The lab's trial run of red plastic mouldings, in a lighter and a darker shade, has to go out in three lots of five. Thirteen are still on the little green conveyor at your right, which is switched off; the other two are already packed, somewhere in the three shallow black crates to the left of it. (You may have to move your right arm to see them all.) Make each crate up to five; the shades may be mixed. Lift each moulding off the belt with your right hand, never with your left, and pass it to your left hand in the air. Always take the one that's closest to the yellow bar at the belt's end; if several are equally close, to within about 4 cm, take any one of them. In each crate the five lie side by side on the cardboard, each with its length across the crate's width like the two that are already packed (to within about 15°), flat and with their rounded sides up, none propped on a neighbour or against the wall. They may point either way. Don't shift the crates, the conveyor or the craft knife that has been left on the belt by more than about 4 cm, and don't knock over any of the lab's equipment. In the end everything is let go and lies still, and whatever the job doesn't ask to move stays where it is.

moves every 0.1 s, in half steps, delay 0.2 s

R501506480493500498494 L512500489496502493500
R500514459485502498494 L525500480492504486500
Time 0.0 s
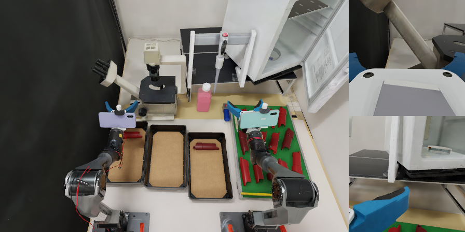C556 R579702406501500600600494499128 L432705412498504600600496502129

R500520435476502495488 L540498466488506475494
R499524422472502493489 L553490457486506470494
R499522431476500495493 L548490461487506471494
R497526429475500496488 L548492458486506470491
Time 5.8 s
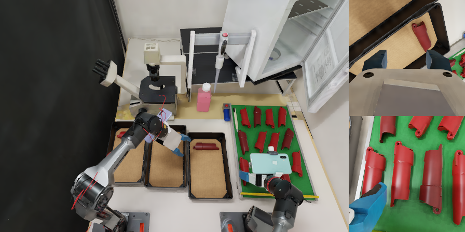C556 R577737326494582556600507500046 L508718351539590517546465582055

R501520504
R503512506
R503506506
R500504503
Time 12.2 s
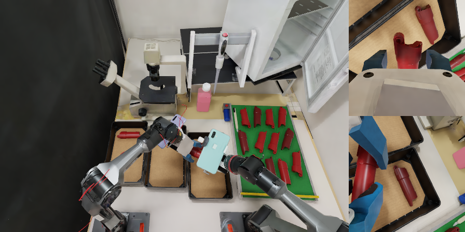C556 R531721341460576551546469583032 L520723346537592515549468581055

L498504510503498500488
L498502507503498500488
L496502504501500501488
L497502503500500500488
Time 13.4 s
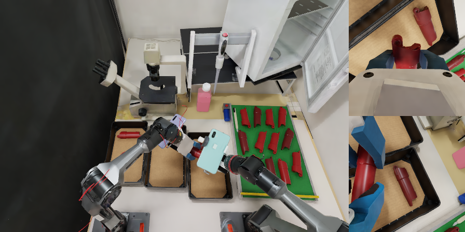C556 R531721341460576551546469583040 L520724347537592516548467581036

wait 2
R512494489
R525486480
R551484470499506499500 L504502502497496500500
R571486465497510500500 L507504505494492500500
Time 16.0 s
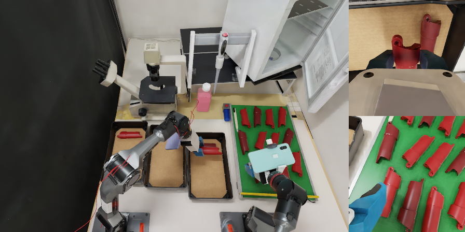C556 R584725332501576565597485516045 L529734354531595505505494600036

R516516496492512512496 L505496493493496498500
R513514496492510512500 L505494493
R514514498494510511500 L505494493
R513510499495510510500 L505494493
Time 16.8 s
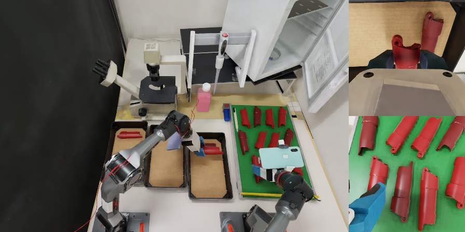C556 R591730331504580559600495501042 L530734353532595503502496600036

R503500503500504506500
hold
R496500501
hold
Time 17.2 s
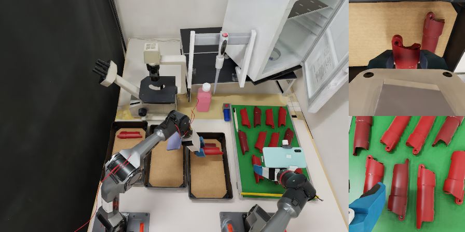C556 R593730331504581559600498497042 L530734353532595502502497600036

R496520498498498504500 L500530503494500503500
R495542494498498507500 L501560504490500507500
R495546494498498507500 L500564503490500507500
R499546493 L500562503493500504500
R503542494 L503556506
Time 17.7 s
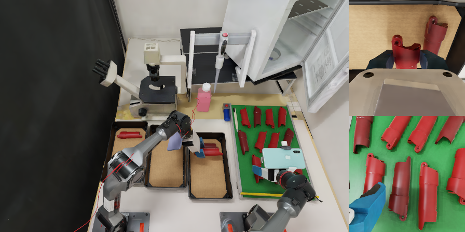C556 R592734331501581558600500498042 L530740353530595499501501600036

R504538496 L504550510
R503534497 L501546510
R504522499 L501532507
R504516499 L501520507
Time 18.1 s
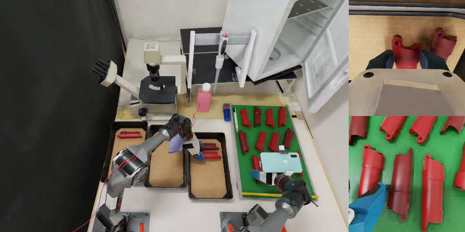C556 R592740329500582558600501499042 L530748354528596496500504600036

R503510500 L501512504
R503508500 L500508503
R503506500500502500494 L500506503503502500514
R503506500500500500494 L499506501503502500509
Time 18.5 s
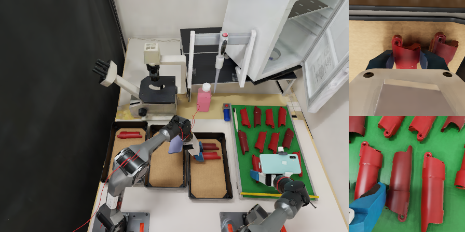C556 R592742329500581558600501499042 L530751354529596496500504600036

R501506499500500500488 L500504500
R500506500500500500488 L500504500
R500504500499502501488 L499502501
R499504499499502501494 L500500503
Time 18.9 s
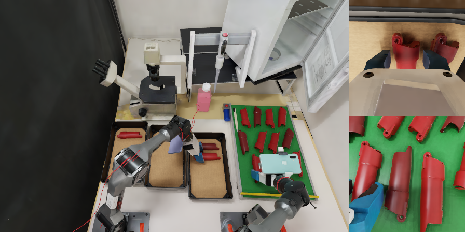C556 R592742329500581558600500499033 L530752354529596496500504600045

R501504499500502500494
R501486504500500500494 L501484499
R501466507500500500504 L500470497
R495442513500496497500 L499442496501500499500
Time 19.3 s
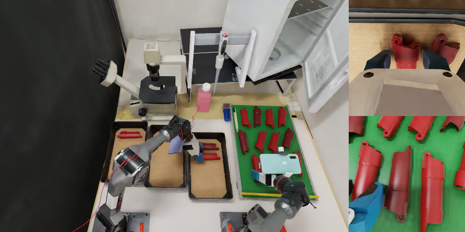C556 R592742329500581558600501498032 L530752354529596497501503600045

R488426514499490496500 L497414494506500497500
R467434509499480490500 L491400490510504496500
R452448501499472484500 L485398487514508495500
R461470496499476487500 L488430487511508498500
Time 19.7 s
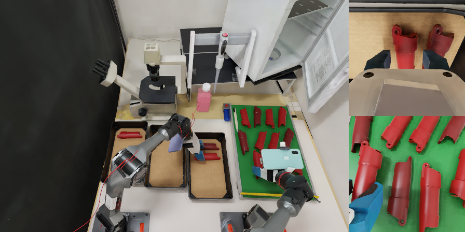C556 R592734332500581559600500501032 L530744355531595499501501600045

R458474493501472486500 L480442481513516496500
R452472495502466482500 L471448475516524496500
R439470496505458479500 L463448472519530497500
R439468499506456480500 L461448473521532497500
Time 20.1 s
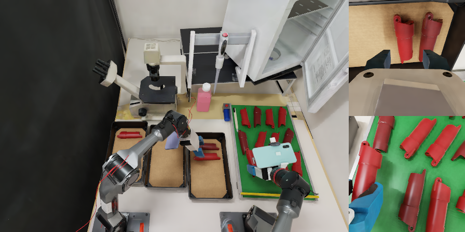C556 R584730333496581558598494516032 L528732353534594504506494600045

R442466505511456482500 L463454477521530497505
R440464509513456482500 L467458479520528495505
R436466510513456485500 L470462482519526497505
R433464510513456485500 L474464483517526495500
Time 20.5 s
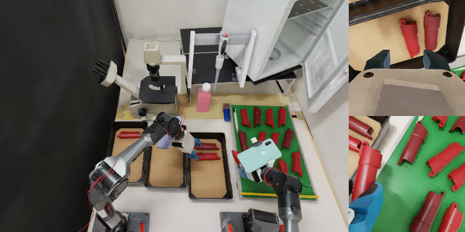C556 R572728332487581557590485542032 L522725348536593508524483596048

R430464513515458486500 L477468483517522495500
R423466514516458488500 L478472485516520496500
R451472515513474491500 L486478491510514496500
R448472515512476492500 L489482491509510498500
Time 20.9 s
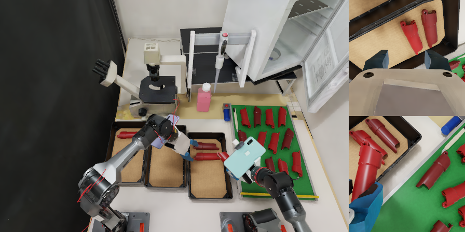C556 R559725332477580555574477564032 L517721346539591511537473589051

R441472516513474493500 L489484491509510498500
R438472516513474493500 L489486491506508497500
R443472517514478495500 L493486495506506497500
R451474515513484496500 L496488496
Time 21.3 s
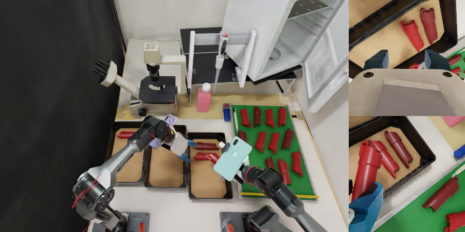C556 R549724332471579554561472574032 L515719345540591513543469585051

R457476515513486496500 L497490497503502497500
R465476516511490498500 L499490496
R471476516511492500500 L499492499
R475476515510492502500 L500492497501502499500
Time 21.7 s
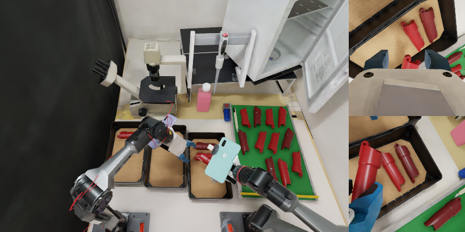C556 R541723332468579553552468579032 L514718344541590514545467583051

R477476513510494502500 L500492497
R480476513508494500500 L500492497
R480476513508494500500 L500492497
R480476513508494500500 L499494499
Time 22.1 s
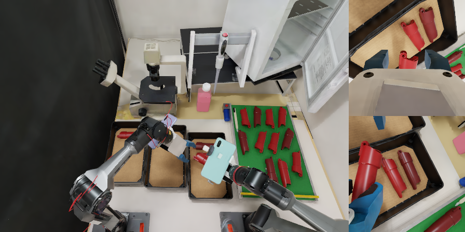C556 R538723333466578553548466581032 L514718344541590514546466582051

R484478512508496500500 L499496499
R491478514508498500500
R495478513507500502500
R498478513507500502500
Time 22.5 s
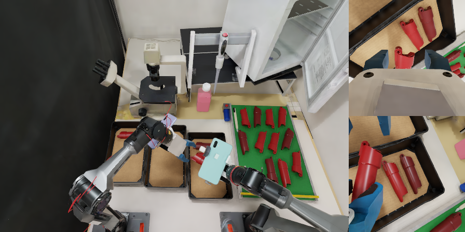C556 R535723333466578553546465582032 L514717344542590514546466582051

R497478511507500502500
R497478511507498502500
R498482510506500503500
R501488507
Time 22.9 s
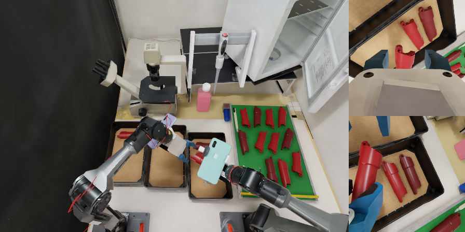C556 R535723333466578553545464581032 L514717344542590514546466582051

R501492504
R501494504
R501496501
hold
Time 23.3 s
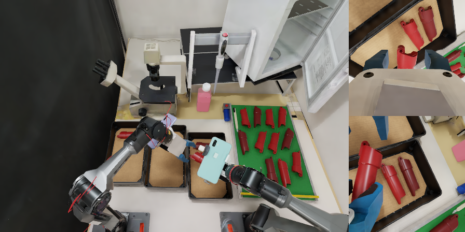C556 R534721334466577554546463581032 L514717344542590514546466582051

hold
hold
hold
L520516501503506500500
